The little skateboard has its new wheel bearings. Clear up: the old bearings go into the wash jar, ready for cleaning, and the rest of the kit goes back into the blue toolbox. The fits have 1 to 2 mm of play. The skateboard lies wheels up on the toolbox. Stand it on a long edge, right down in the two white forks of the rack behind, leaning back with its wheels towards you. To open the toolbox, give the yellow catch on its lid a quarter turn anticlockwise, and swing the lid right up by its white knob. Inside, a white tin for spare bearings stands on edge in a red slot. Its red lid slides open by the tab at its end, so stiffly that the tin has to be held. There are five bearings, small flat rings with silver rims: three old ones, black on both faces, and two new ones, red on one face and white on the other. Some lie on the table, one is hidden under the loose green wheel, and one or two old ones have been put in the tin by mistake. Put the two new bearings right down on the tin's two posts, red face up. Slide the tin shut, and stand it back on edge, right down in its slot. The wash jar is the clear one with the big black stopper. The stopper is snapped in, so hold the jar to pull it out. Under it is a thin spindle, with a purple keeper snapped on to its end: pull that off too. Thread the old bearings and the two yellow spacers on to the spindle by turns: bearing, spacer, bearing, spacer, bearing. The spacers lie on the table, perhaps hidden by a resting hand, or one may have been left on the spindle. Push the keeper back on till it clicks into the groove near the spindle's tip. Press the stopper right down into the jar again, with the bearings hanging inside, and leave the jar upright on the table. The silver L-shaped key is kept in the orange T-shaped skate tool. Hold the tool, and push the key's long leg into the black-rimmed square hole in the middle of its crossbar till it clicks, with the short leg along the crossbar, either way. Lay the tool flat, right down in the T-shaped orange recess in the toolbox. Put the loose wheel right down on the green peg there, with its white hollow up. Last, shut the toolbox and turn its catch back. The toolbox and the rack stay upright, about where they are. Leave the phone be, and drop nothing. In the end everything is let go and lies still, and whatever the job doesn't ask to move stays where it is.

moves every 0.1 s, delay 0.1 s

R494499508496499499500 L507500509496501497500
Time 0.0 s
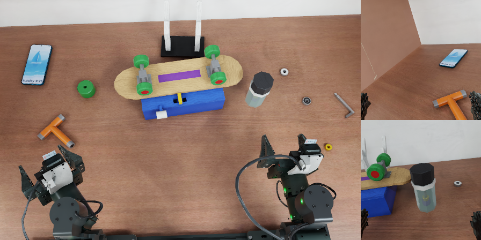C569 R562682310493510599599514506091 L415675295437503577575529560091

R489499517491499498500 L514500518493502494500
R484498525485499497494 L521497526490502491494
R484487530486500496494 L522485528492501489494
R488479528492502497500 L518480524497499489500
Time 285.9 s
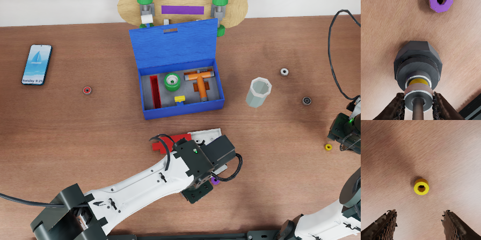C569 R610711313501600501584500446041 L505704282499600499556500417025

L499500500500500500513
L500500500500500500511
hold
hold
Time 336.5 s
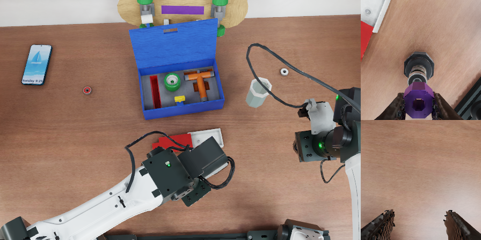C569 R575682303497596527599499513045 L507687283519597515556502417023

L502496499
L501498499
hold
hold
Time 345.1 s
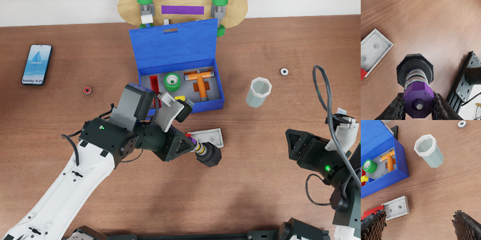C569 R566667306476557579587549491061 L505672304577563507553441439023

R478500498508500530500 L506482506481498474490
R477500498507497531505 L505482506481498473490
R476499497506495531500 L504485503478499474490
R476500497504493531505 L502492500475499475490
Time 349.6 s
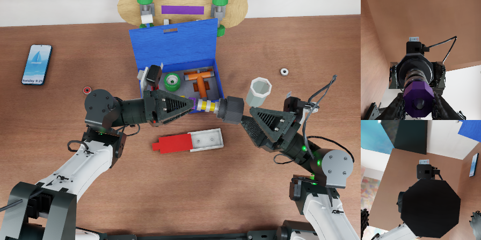C569 R535654314419486557497598521090 L505653320599494510496402480023

R500511497495500502500
R500509497496500502500
R500505498
R500502499
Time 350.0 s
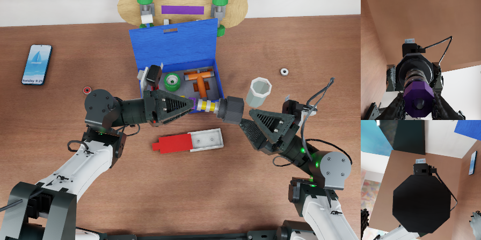C569 R535656313419486557495598517090 L505653320599494510496402480023

hold
hold
hold
R495499503500501499500
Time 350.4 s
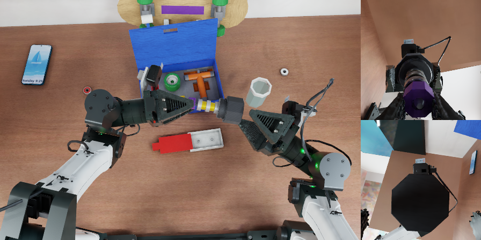C569 R535656313419486557495598517090 L505653320599494510496402480023

R491498506
R493494505503502498500
R495488507506503498500
R496486508507503498500
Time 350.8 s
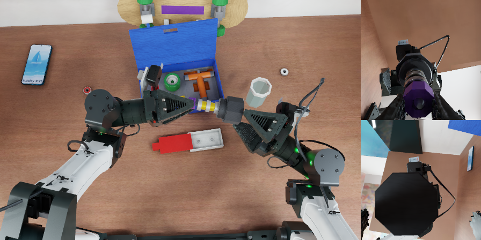C569 R532659314419489558495599511090 L505653320599494510496402480023

R495484508507502499500
R495485509507502499500
R494486510505502499500
R494485510506502499500
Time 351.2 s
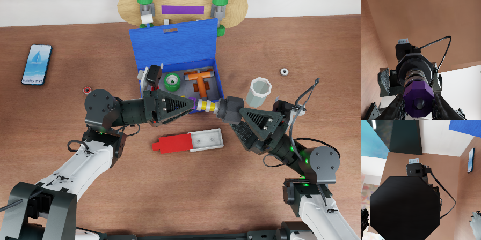C569 R529659315419489558495599512090 L505653320599494510496402480023

R497485509506502499500
R499487507505502499500
R500487505506501499500
R500487504506500499500
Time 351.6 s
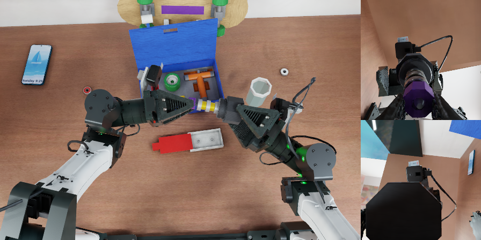C569 R529658316420488559495599512090 L505653320599494510496402480023

R500487504505500498500
R500487503505500498500
R500489501505500499500
R500492499504500499500
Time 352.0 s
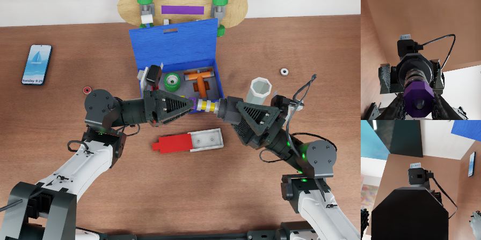C569 R529656317420488559496599515090 L505653320599494510496402480023

R500495499
R500497499
hold
hold
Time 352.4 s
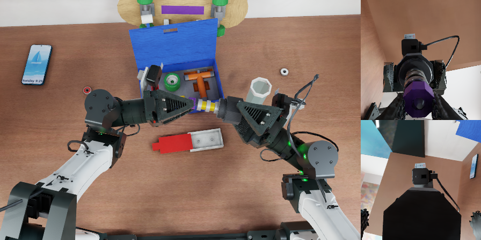C569 R529655317420486559496598518090 L505653320599494510496402480023

hold
hold
hold
R500500500500500500460
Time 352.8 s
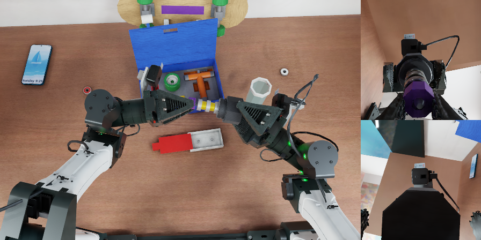C569 R529655317420487559496598517090 L505653320599494510496402480023

R500500500500500500460
R500500500500500500460
R500500500500500500460
R500500500500500500460
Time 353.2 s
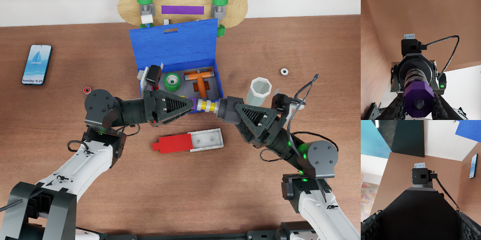C569 R528655317420487559496598517056 L505653320599494510496402480023

R500500500500500500460
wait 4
L500500500500500500515
L500500500500500500515
L500500500500500500513
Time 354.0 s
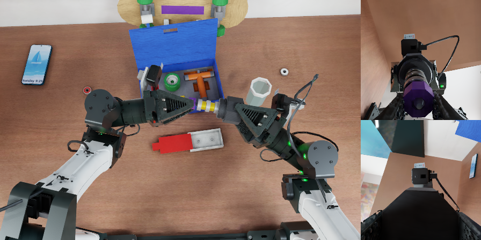C569 R528655317420487559497598517056 L505653320599494510496402480031

hold
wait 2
R508496498500500498490 L486503500500498500500
R516492496499500494490 L472505499499497500500
R517495502500498487490 L463506506498490502500
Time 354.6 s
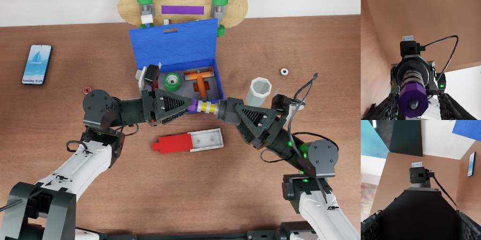C569 R531657317420492560498599511056 L501653321599493514496402479037

R513497507504496481490 L464504510497485503500
R510503511505495476490 L466507514501482505500
R510505512507494474490 L467512518504479507500
R507499509511494480490 L477513515505484506500
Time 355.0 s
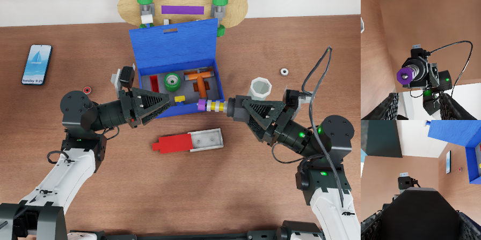C569 R535660321420515558517599499056 L489656325595499530503401488037

R508497512513494480490 L476514517506483509500
R509500513508494478490 L472517519504481511500
R508499512508495483490 L477511516505485510500
R510497515510495481490 L476512517507485512505
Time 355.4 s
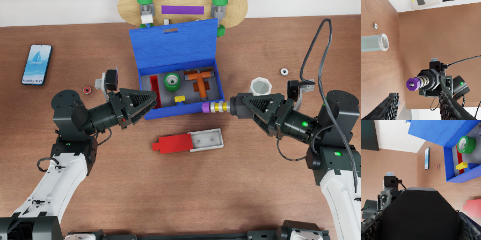C569 R537661324421529554536593503056 L481662329588508546513401491037

R511501516506496479490 L474517519504485515505
R510502515505497483490 L477512517505487513500
R511502517507497481490 L475509521507487516500
R512504516503496480490 L472510523506487518500
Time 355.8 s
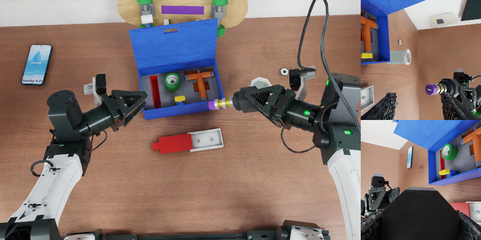C569 R540662327426543552552585504056 L475670332581520556525403499042

R509503515503496483490 L476506521506489516500
R510504517503496481490 L474506523505489519500
R511506517501496479490 L470511525502489521500
R512507520500496476490 L464514528500489525500
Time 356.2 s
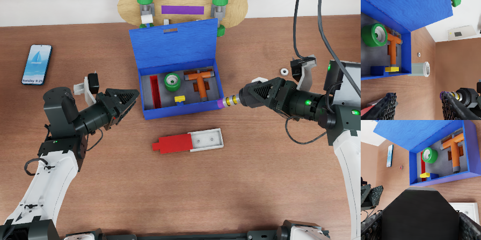C569 R545663331435558550568573503056 L467675337570534563540408505042

R513508521500496475490 L462515530499490527500
R514509520499496474490 L462514529499492528500
R514510520498496474490 L462514529498494528500
R515510521498496473490 L462515527496496529505
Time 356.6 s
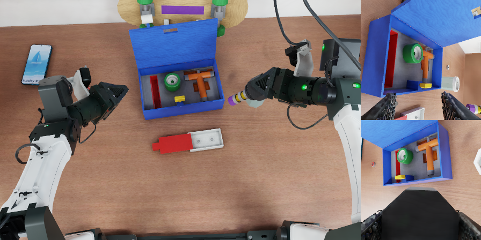C569 R549665337451574545584554504056 L457682343554555564559421517042

R516511521497497473490 L461515527495497529505
R517511521497497473490 L461514526494499529500
R517511520497497473490 L461515526493500528500
R517511520497497473490 L462515525491503527500
